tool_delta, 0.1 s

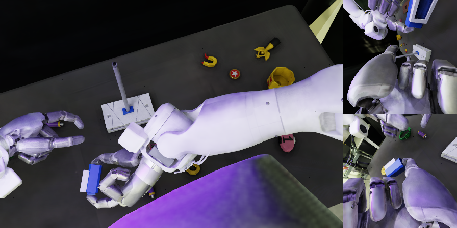R -168 662 121, -93 34 13, 9 -12 99, 54, tips -35 -64 204, -33 -129 202, -14 -76 99, 6 -79 90, 22 -88 79. L -200 630 211, 91 42 -4, -26 61 75, 45, tips -49 70 198, -45 123 198, -18 73 100, 1 74 93, 22 80 85. Camera 789, 0 93 38, 100 0 0

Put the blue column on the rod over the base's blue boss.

R505510499500501500458t500500500i500500500 L505498500501500495503t500500500i500500500r500500500
